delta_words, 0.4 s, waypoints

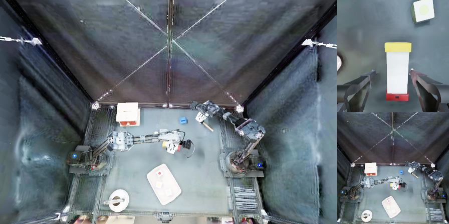R 279 1082 471, 5 100 -5, -67 0 -75, 53. L 35 1078 277, -9 100 2, 26 1 96, 61. Camera 1144, 2 90 44, 100 -2 0

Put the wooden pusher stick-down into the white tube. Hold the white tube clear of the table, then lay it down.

R right 0 open 1 L right 3 up 8 away 4 tipaway 0
